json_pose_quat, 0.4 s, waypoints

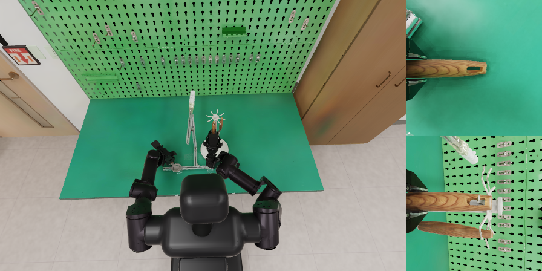R 583 -71 320, 97 -9 -22, -9 -100 -2, 23. L 526 235 27, 15 -4 -99, 66 -74 13, 23. Camera -105 -17 1430, 52 1 -86, -2 -100 -2
{"right": {"position": [0.583, -0.071, 0.320], "rotation": [0.023, 0.778, -0.042, 0.626], "gripper": 0.023}, "left": {"position": [0.526, 0.235, 0.027], "rotation": [0.046, 0.931, 0.358, 0.061], "gripper": 0.023}}

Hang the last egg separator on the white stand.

{"right": {"position": [0.582, -0.096, 0.320], "rotation": [-0.093, 0.770, 0.107, 0.622], "gripper": 0.000}, "left": {"position": [0.526, 0.234, 0.028], "rotation": [0.050, 0.930, 0.358, 0.061], "gripper": 0.000}}
